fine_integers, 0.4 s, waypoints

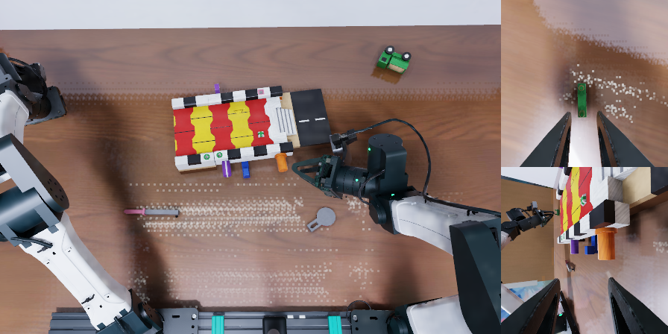R 312 -59 86, 33 87 -38, 4 -41 -91, 45. L 499 537 46, 48 17 -86, 31 -95 -1, 26. Camera 54 30 794, 35 2 -93, 0 -100 -2
31216,-5860,8556,-19705,1735,-3564,4544,49880,53695,4576,-29020,-4628,-7923,2604

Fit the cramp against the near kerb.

31186,-5881,8530,-19751,1762,-3557,4546,49893,53792,4019,-29150,-4590,-7838,2524
